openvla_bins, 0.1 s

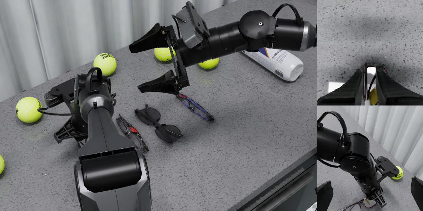R -33 -77 770, -95 30 13, -17 -80 57, 100. L -186 71 946, -27 46 84, 75 -44 49, 16. Camera 724, 0 -74 -67

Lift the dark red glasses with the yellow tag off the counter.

128 128 128 128 128 128 255 128 130 130 127 128 128 41
